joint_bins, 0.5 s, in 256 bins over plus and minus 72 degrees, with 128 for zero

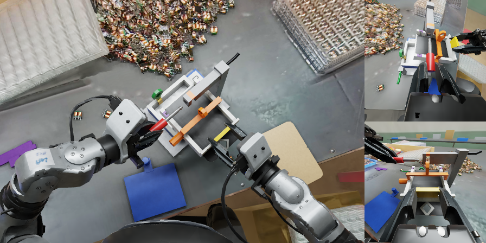R joints 1 -53 22 -34 41 8 5, 255 -73 132, 70 67 -25, 69 -72 0, 40. L joints -30 54 0 -39 -90 73 15, 256 58 157, 49 -66 -57, -73 -67 15, 16. Camera 107 3 718, 28 0 -96, 2 -100 0

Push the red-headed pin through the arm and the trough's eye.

121 132 130 130 128 132 127 0 125 126 124 130 130 127 128 0
